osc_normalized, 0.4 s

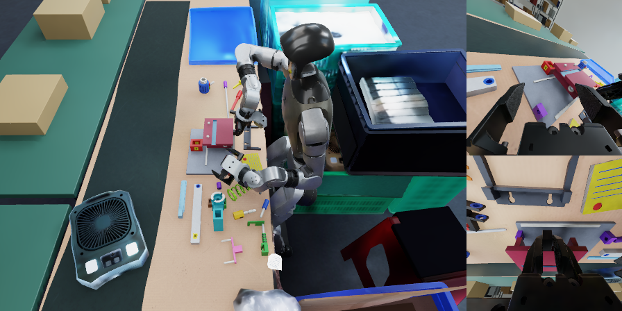R 203 -62 67, 25 -2 -97, 6 100 -1, 14. L 271 83 86, 67 -70 -24, -57 -69 44, 82. Camera 260 737 948, -3 -61 -79, -100 5 0

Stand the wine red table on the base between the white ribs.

[-0.002, 0.017, -0.040, -0.001, -0.007, -0.002, 1.00, 0.000, 0.000, 0.000, 0.000, 0.000, 0.000, -1.00]
